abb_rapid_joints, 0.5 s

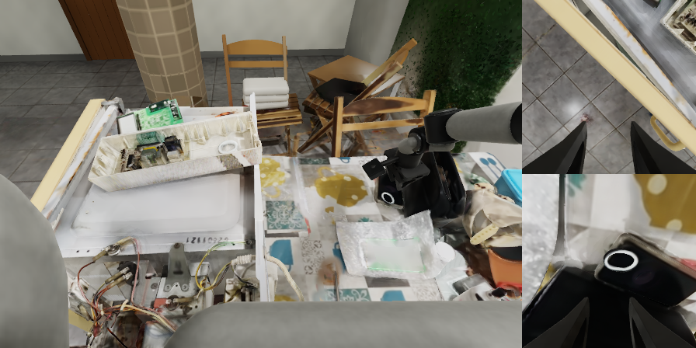R joints -68 33 -92 -51 0 1 -52, 546 -330 111, 4 -15 -99, 98 21 1, 32. L joints -70 96 -52 -97 33 40 -72, 415 483 430, 27 -21 -94, -62 -78 0, 36. Torso joints 700. Base. Camera 66 58 649, 69 -1 -72, -1 -100 1
T_ROB_R: MoveAbsJ [-68.2,33.2,-92.2,-50.8,0.5,1.0,-51.5], vmax, fine, tool0;
T_ROB_R: g_MoveTo 31.9;
T_ROB_L: MoveAbsJ [-70.3,96.3,-52.1,-96.7,33.4,39.9,-72.5], vmax, fine, tool0;
T_ROB_L: g_MoveTo 35.6;
Set_torso [699.6];
Set_base [0.0,0.0,0.0];

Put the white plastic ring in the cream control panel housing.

T_ROB_R: MoveAbsJ [-57.1,26.6,-80.5,-36.0,-9.8,-4.6,-50.2], vmax, fine, tool0;
T_ROB_R: g_MoveTo 33.7;
T_ROB_L: g_MoveTo 36.2;
